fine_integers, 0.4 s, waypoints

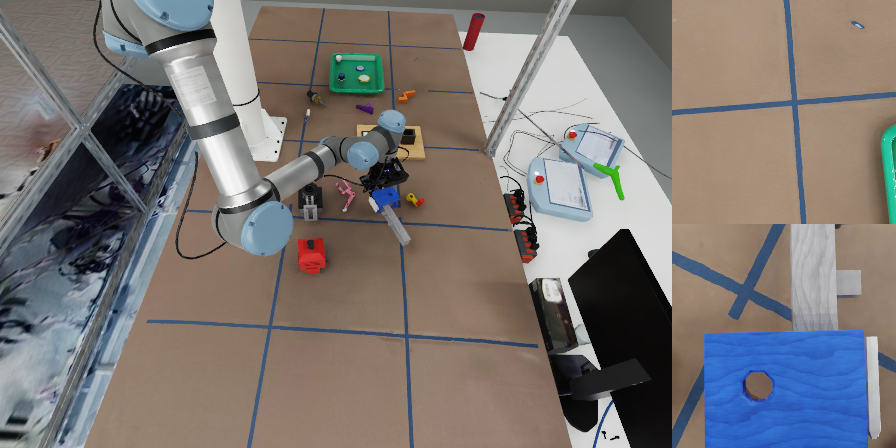R 509 -312 73, -5 1 -100, -88 -47 4, 30. L 505 813 272, -2 -1 -100, -9 -100 1, 75. Camera 410 -1103 1005, -3 57 -82, 100 6 1
50878,-31232,7280,26790,-16100,-776,3039,50501,81324,27219,31298,-1480,-323,7486

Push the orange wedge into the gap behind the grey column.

46566,-26499,15280,30795,-6872,-4721,0,53394,67481,22219,31434,154,424,5600
